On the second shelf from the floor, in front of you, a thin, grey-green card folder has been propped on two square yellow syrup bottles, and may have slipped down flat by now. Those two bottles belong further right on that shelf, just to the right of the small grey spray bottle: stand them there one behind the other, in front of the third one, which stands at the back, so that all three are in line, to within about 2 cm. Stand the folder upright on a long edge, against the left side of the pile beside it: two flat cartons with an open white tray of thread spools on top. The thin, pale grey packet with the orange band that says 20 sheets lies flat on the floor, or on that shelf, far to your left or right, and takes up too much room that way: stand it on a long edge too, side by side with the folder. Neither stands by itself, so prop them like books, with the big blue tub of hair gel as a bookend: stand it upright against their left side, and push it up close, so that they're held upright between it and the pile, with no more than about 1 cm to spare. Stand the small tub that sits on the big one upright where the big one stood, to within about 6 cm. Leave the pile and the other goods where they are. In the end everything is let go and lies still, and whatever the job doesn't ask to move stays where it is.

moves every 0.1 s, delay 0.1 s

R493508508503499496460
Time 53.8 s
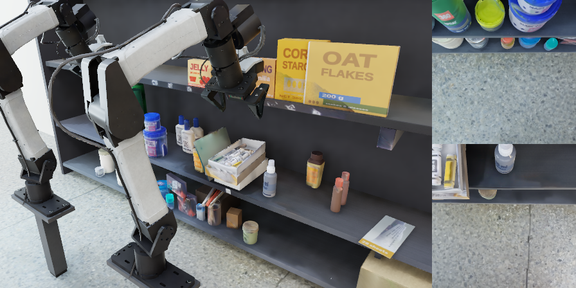C524 R514567442529587539581499441098 L407569524529589536580498440098

R486515516505498493460
R481520523508497489471
R485513526512499485491
R489510528514501483495
R492509530515503482500
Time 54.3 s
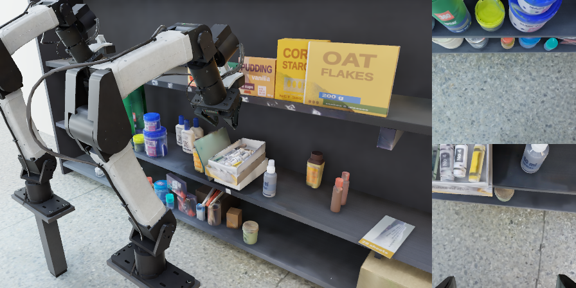C524 R502579449530583546586496450051 L407569524529589536580498440098

R493509531516503482500
R494508531516504482500
R495506531517505483500
R495504532518505483500
R495504532519505483500
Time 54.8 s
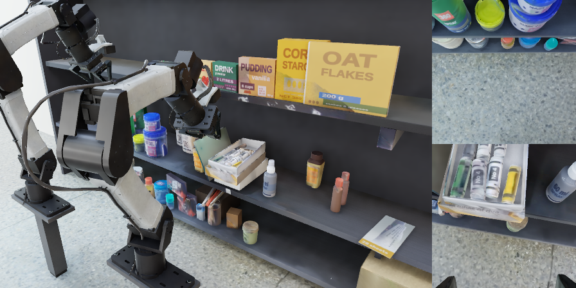C524 R493590459540572556588487454051 L407569524529589536580498440098

R494503533519505483500
R494501533520504483500
R494499534521504484500
R494501535520504484500
R493502537520504485500
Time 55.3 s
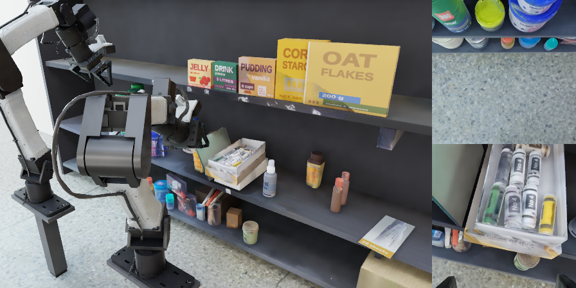C524 R486601470548557567587477456051 L407569524529589536580498440098

R493501538520504485500
R494499538521503485500
R495495536520502485500
R497491532520502487500
R497487528519502488500
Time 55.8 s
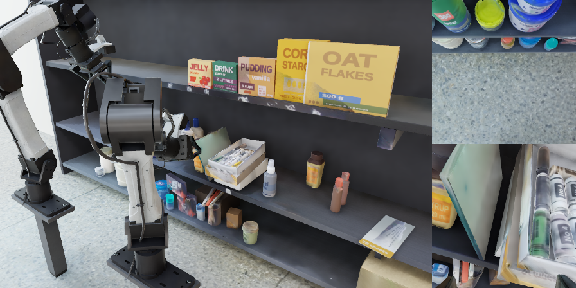C524 R481611483554541574584469456051 L407569524529589536580498440098

R500483519516502492500
R500484515513502493500
R500486512512502494500
R499493511509502494500
R498496509507502494500
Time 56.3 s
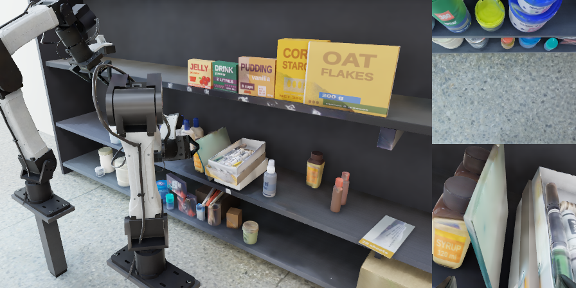C524 R480610490555528578583469453051 L407569524529589536580498440098

R499495508507502495500
R499495507507502495500
R499495506506502495500
R499496506506502495500
R500494503505502497500
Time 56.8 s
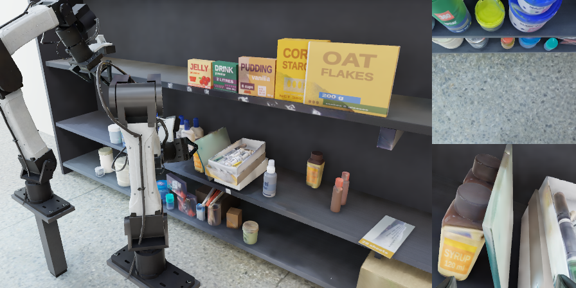C524 R478612493556522580581467452051 L407569524529589536580498440098

R501493501504502498500
R501492500504502498500
R501493500503502498500
R501494499503502498500
R502495499502502498500
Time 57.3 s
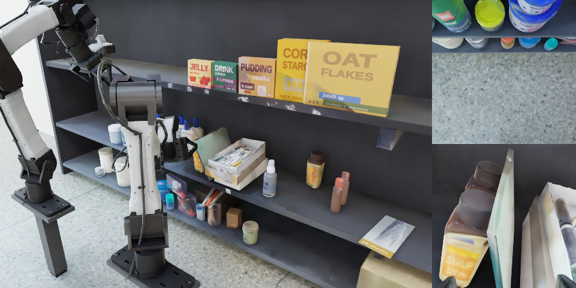C524 R478611493556520580581467451051 L407569524529589536580498440098

R501497499
hold
hold
hold
hold
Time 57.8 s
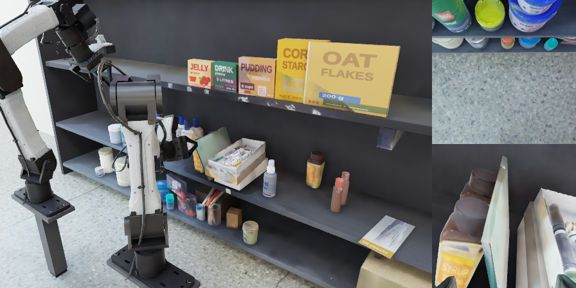C524 R479610493558518580580467450051 L407569524529589536580498440098

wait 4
R503506509500503500500
R506512519500506499500
R510511526501506498486
R513500529505506499486
R514490525507505499492
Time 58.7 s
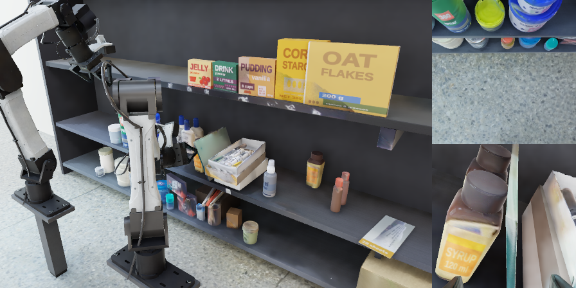C524 R479618498560521577577462449037 L407569524529589536580498440098

R518488522507505500500
R516489518505504500500
R513491515504503500500
R508491511504501500500
R506492508503501500500
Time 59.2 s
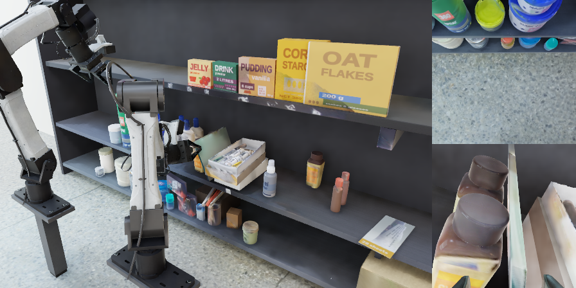C524 R483617503564518575575463445037 L407569524529589536580498440098

R505492507503500500464
R505492507503500500464
R505492507503500501485
R503493507503500501495
R502494507503499501495
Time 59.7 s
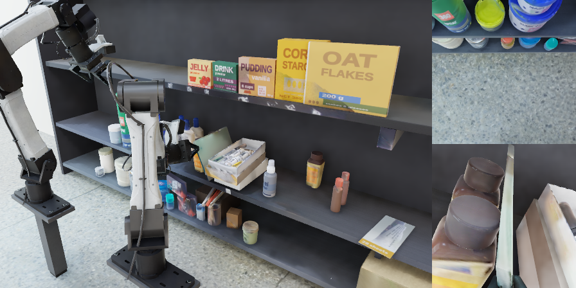C524 R484617504565517574574463444006 L407569524529589536580498440098

R500495506502499501495
R503491501506498506495
R506486496510498511495
R508484490513498516495
R508482484515498518495
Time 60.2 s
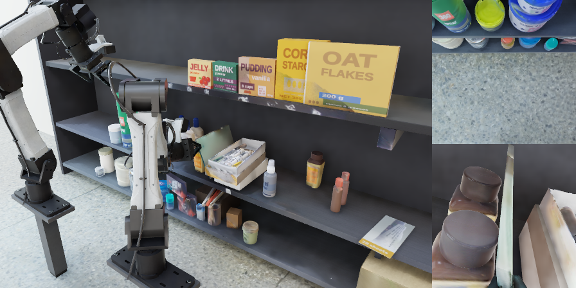C524 R486615505563516576577472442006 L407569524529589536580498440098

R507486481514497519495
R506493482512497517495
R504498484510497515495
R500499488507497511495
R499497489507498509495
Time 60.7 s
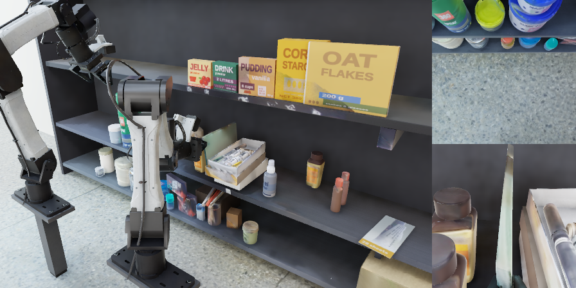C524 R490612500559517579580494441006 L407569524529589536580498440098

R500493489508498509495
R502492488508499509495
R504490487509499509495
R503490488509499509495
R501491490508499507495
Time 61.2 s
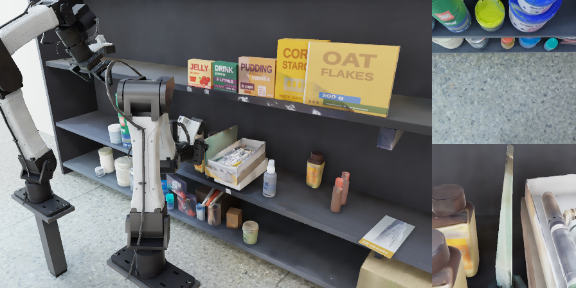C524 R492613497557518580581504441006 L407569524529589536580498440098

R499491493507499505495
R497491494506499503495
R498490494505499502495
R499490494505499501495
R499489494505499501495
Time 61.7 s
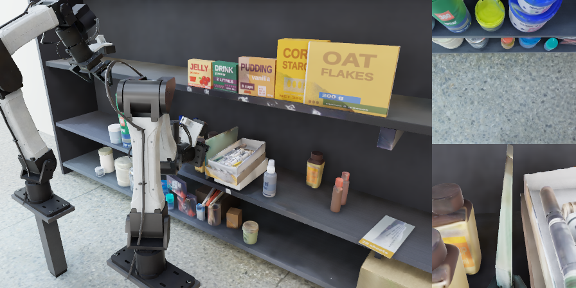C524 R492613496556519581581508442006 L407569524529589536580498440098

R499490496504500501495
R500492498503500501495
R500496499
hold
R500502499
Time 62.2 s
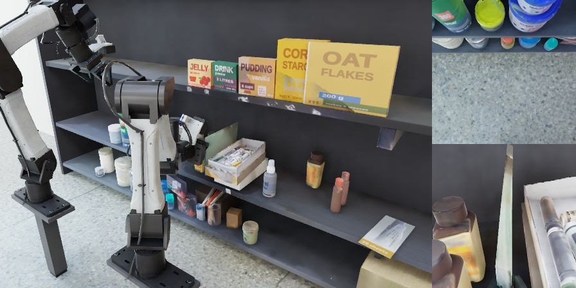C524 R492610495555516582581511443006 L407569524529589536580498440098

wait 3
R503503498501499501495
R505504497501497502495
R506505496502496502495
R503503498502496502495
R499503501502496501495
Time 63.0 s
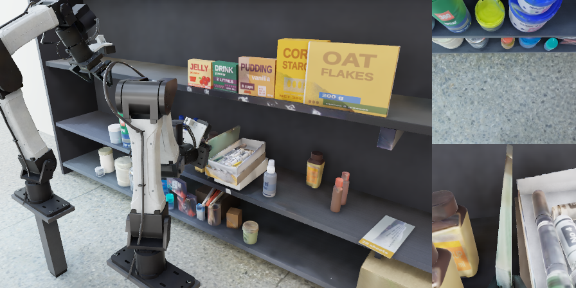C524 R494612493554517582582513444006 L407569524529589536580498440098

R497505503502497501495
R498507503
R499511502
R499512501498500500517
R499511501498500500517
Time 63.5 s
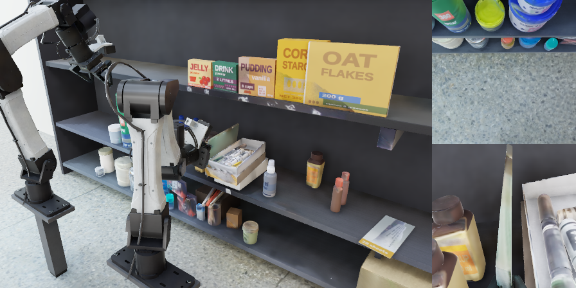C524 R494611494552514584583515446008 L407569524529589536580498440098

R499510501498500500513
R499513500496500500500
R499515500495500500500
R499516500495500500500
R499515500495500500500
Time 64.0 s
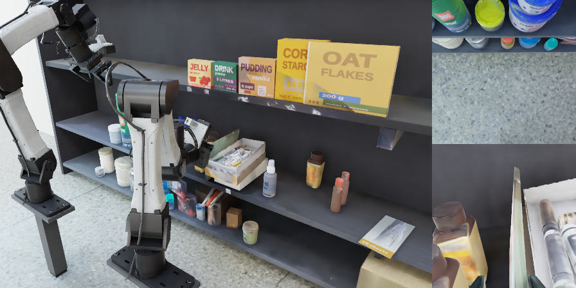C524 R494611494552513585583516447021 L407569524529589536580498440098

R499510500496500500500
R499505500
R499503500
R500503500
R500503500
R500503500
R499503500
R500503500
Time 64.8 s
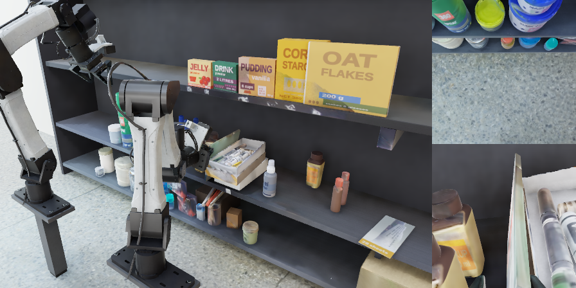C524 R494613494552515584583515446021 L407569524529589536580498440098

hold
hold
hold
hold
R496498495498500501519
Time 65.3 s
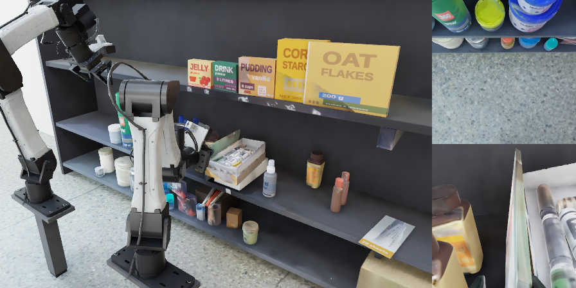C524 R494614494552516584583515446021 L407569524529589536580498440098

R492496489496501501519
R489493484495502502510
R487489481495503502500
R482492481492505503500
R478498482489506504500
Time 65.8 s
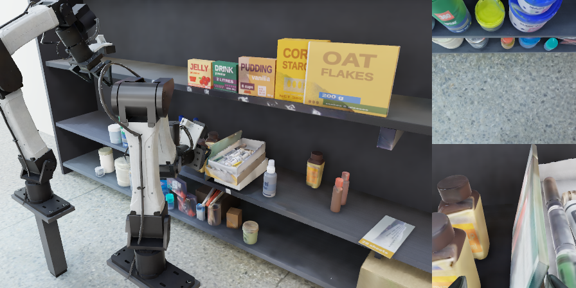C524 R488611491550522584584512447040 L407569524529589536580498440098

R476507494486508504528
R481511507485510504528
R488512516486511504515
R493516514487510503500
R497518509488509502500
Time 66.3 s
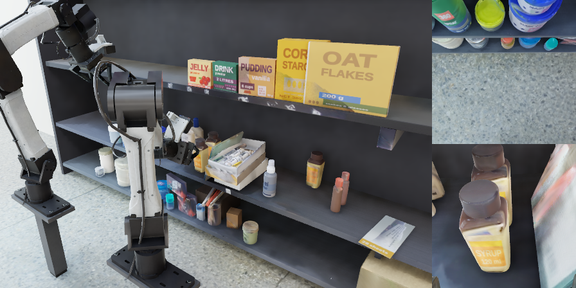C524 R477614495550538577582508443068 L407569524529589536580498440098

R500511503492508501500
R500505504495507500500
R499502505497506500500
R498501507497506500500
R498500506497505500500
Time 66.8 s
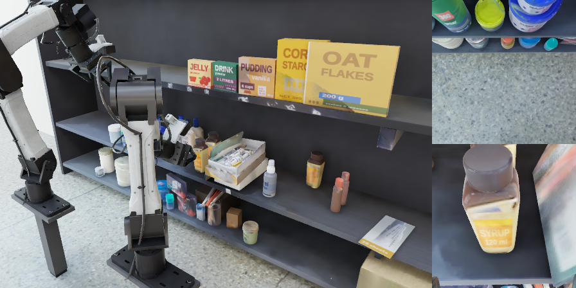C524 R475620498552547571580503440068 L407569524529589536580498440098

R499499506498505500500
R500499505498505499500
R499500506498505499500
R500498505499505499500
R501496503500505499500
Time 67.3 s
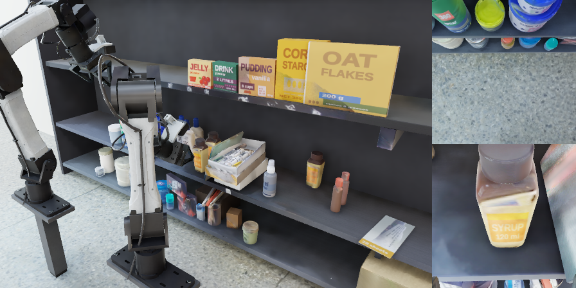C524 R473622501552551569579502439068 L407569524529589536580498440098

R503495500501505498500
R503494500501504498500
R503494500501504498500
R503494500501504498500
R503494501502504498500
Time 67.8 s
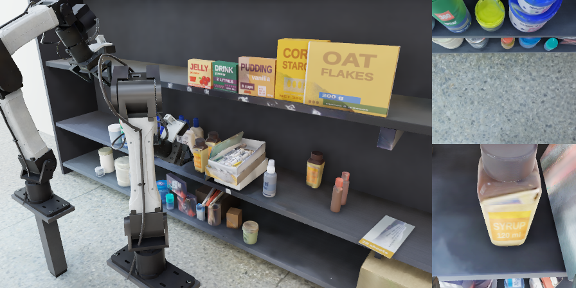C524 R473621501553551567578501437068 L407569524529589536580498440098

R502497500501502499500
hold
hold
hold
hold
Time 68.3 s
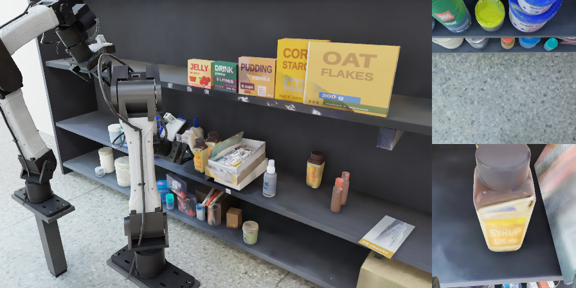C524 R474620501555550567577501436068 L407569524529589536580498440098

R507507510500502500500
R513514519500503500500
R520518526501504500500
R526515528502504500500
R526505530504502500500
R522499531505499500500
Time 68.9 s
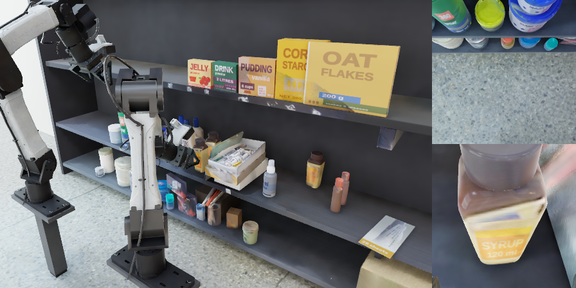C524 R481628508560552561572498431068 L407569524529589536580498440098

R517498528505497501500
R513500524504496501500
R509500520503495501500
R506500517502495501500
R503498514503495501460
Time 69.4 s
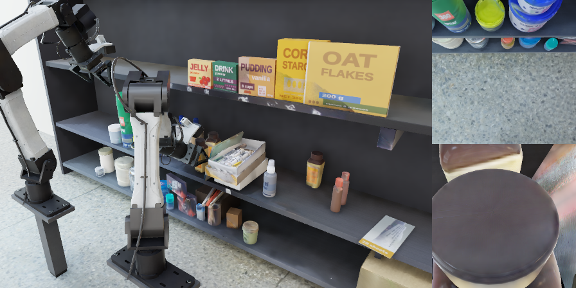C524 R486629514561550561571498430068 L407569524529589536580498440098

R501498511503496502460
R500498509502496502460
R501498507502497501460
R501498507502497501460
R501498507502497501460
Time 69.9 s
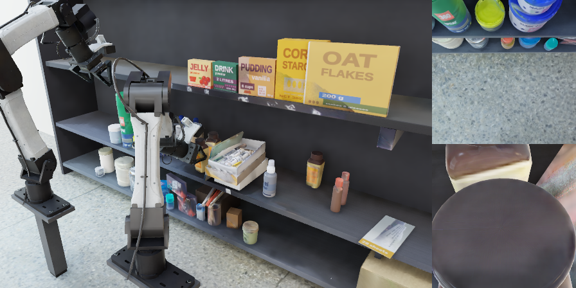C524 R486629515560550562572499431041 L407569524529589536580498440098

R500487504502497501490
R499476499502498501490
R498476498
R498477498
R499478499503499500490
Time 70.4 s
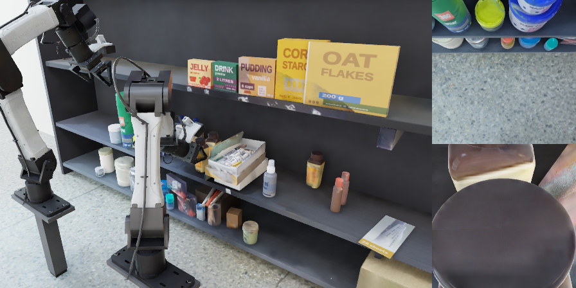C524 R486629515558552562574499432041 L407569524529589536580498440098

R499478500504499500490
R499478501504500500490
R499477501504500500490
R500479501504500499490
R500484502504500499490
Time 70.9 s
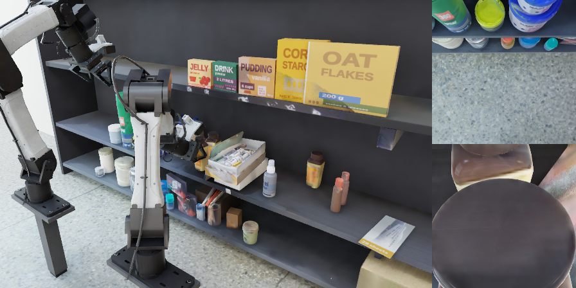C524 R486625515558551564574500433041 L407569524529589536580498440098

R500492501
hold
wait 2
R493498490
R485497479
R480496467501500500490
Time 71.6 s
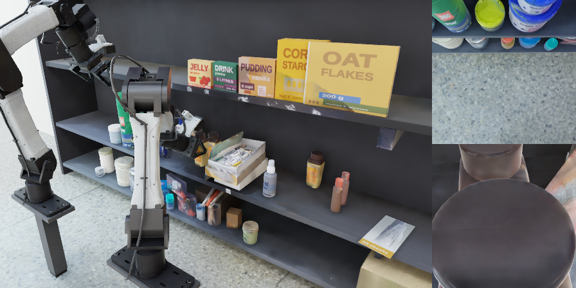C524 R485623514557550565575500433041 L407569524529589536580498440098

R475496462
R477497461
R480499459500503500490
R487503454498503500490
R494506450497503499490
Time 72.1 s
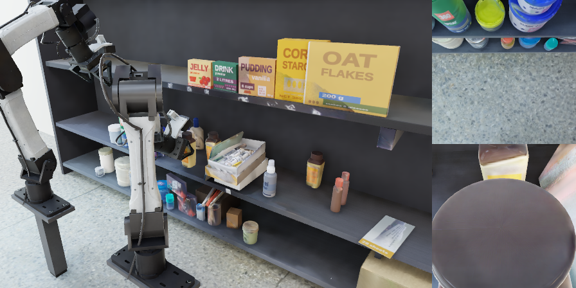C524 R474618501553549569578504437041 L407569524529589536580498440098

R505507449497503499490
R513508450496503499490
R522509454496503499490
R527510457496502498490
R533512461495501498490
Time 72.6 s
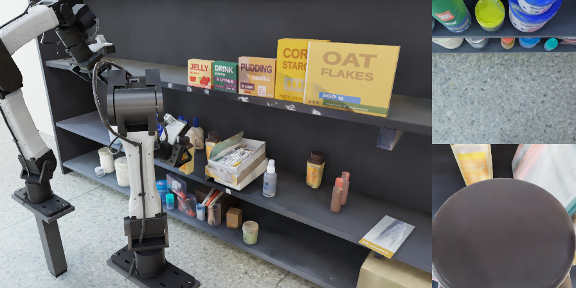C524 R478616484555547569577504436041 L407569524529589536580498440098

R532513466495499499490
R530511472497497500490
R528509475498495500490
R527509476498494500490
R526508478498493500490
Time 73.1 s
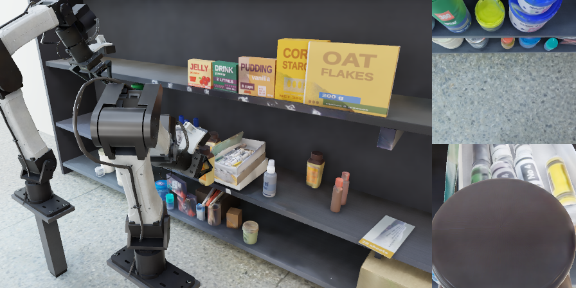C524 R495617470558548565574501433041 L407569524529589536580498440098

R525507480498492500490
R524508481499491501490
R523508481499490501490
R521508482499490501490
R521506485500489501490
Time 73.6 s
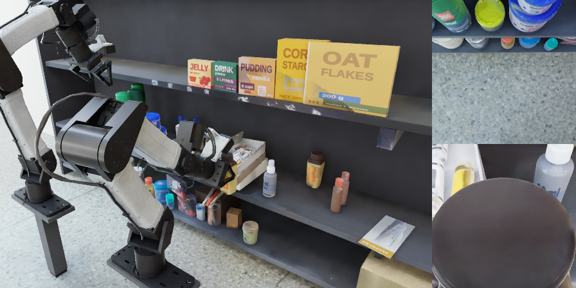C524 R510618458560549563573499432041 L407569524529589536580498440098

R520507487500488501490
R522507490501488501490
R523507493501487500490
R525506499501487500490
R529501504503488499490
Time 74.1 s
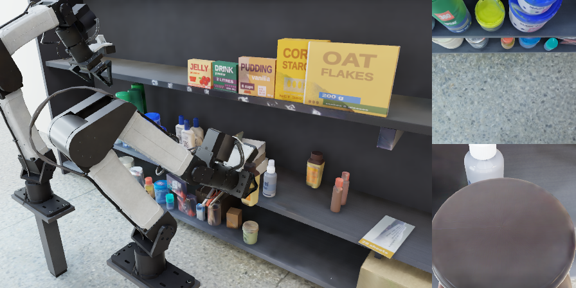C524 R524622447558554561573499432041 L407569524529589536580498440098

R534493513505488497490
R538489517506489496490
R538490523506490496490
R538492525506491496490
R535495529505492497490
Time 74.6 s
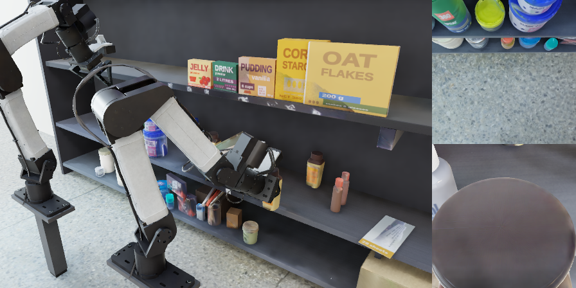C524 R540622450555553564576499435041 L407569524529589536580498440098

R534497531505493498490
R532498534505494498490
R530500537505495499490
R527502539504495499490
R525503542504496500490
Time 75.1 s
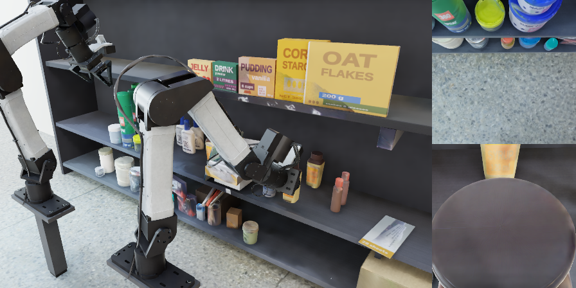C524 R554622460555552566578498437041 L407569524529589536580498440098

R523503541504497500490
R522505536504498501490
R516506526503499502490
R513510522502500502490
R510513519502500503490
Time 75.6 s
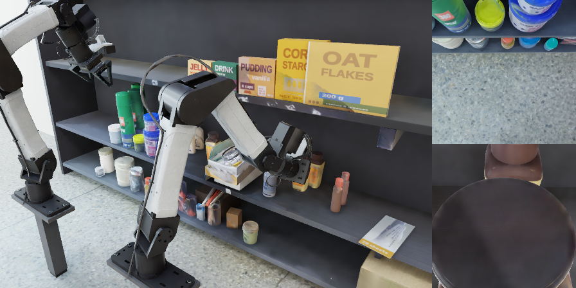C524 R562621471554549569580497440041 L407569524529589536580498440098

R509515519502500503490
R505515515502500504490
R503515512502500503490
R501516510502499503490
R501518510502499502490
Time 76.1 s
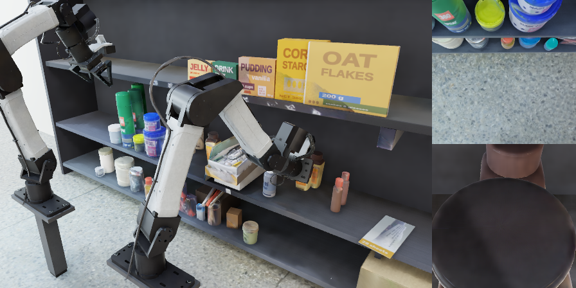C524 R565623474554550568579498439041 L407569524529589536580498440098

R501517510502499502490
R501516510503499501490
R501514509503499501490
R501512509503499501490
R500510508503499501528
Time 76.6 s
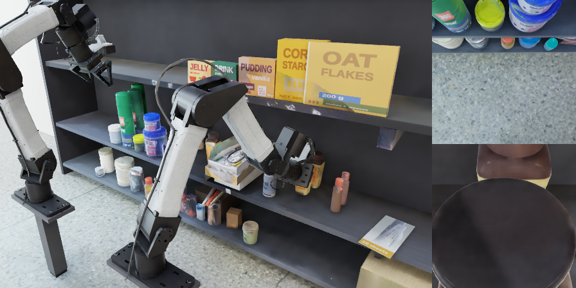C524 R565627475553551568579498439041 L407569524529589536580498440098

R500509508503499501528
R499509508503499501524
R497513507502499503500
R495517505501499505500
R495517504500499505500
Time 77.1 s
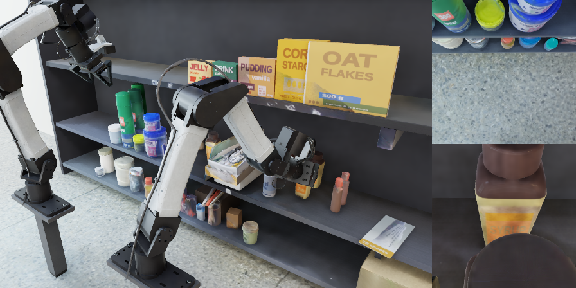C524 R566626476555547569579497439068 L407569524529589536580498440098

R496514503500499504500
R497507501
R498502501
hold
hold
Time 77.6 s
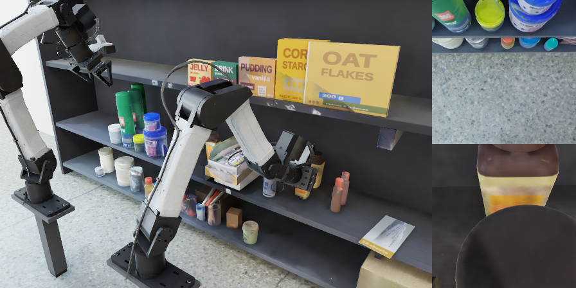C524 R566629476554549569579500439068 L407569524529589536580498440098

R498501501
R498501500
R498501500
hold
hold
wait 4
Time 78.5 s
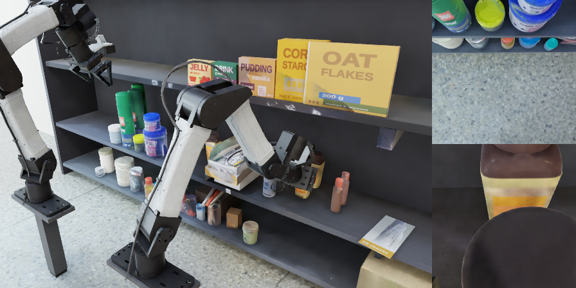C524 R565629477553549570580500439068 L407569524529589536580498440098

R495498488
R490494476
R482491466
R481479462
R481472463501501495500
R479473465501500495500
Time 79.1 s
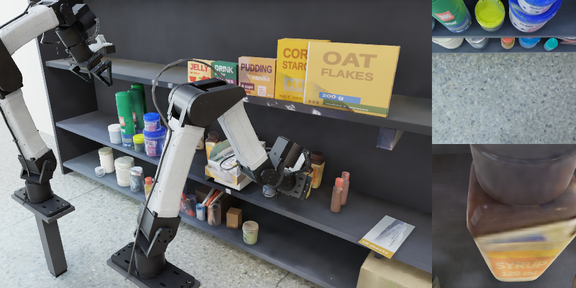C524 R557629466551551569579503439068 L407569524529589536580498440098

R476479466500500496500
R475482467500500497500
R470485470
R466487473
R462490478
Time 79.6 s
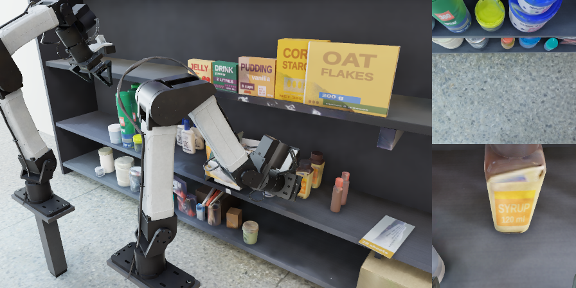C524 R546622455554548570579501439068 L407569524529589536580498440098

R460494481
R457497486497501502500
R456501490497501503500
R455503497496502503500
R458506498496505504500
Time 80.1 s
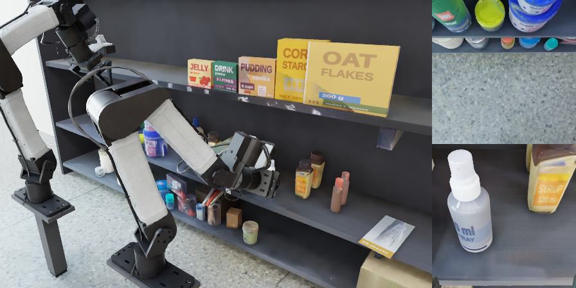C524 R529617453551545573582500443068 L407569524529589536580498440098

R461508500496507505500
R464509501496509505500
R468511502496510504500
R471511503495511504500
R474510504495512503500
